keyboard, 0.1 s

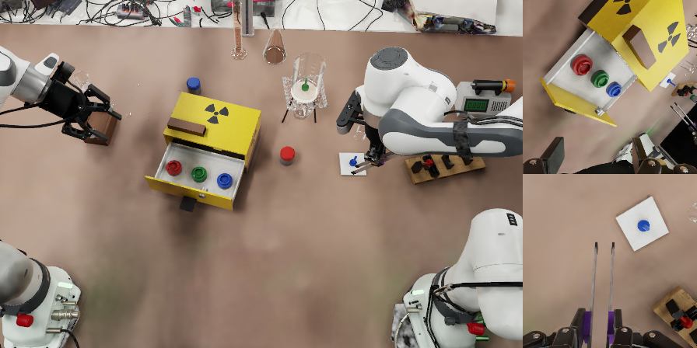R 329 958 520, 21 97 -10, 50 -2 86, 28. L -362 912 575, 75 64 -15, 61 -59 53, 65. Camera 1184, 2 90 44, 100 -2 0

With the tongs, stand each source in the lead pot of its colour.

R> d12 w5 k1 q3 l2 x1 L> x1
